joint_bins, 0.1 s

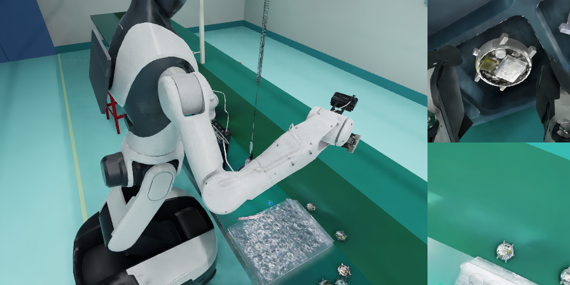R joints -84 -38 121 -106 -20 -25 73, 453 -440 361, 73 32 -60, 40 -92 0, 120. L joints 24 -60 18 -104 31 19 -64, 238 100 28, 1 0 -100, -91 -41 -1, 43. Camera -228 -853 886, 36 69 -62, 88 -47 0

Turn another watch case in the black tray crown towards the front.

128 128 128 128 128 128 128 255 129 128 128 129 128 128 129 91
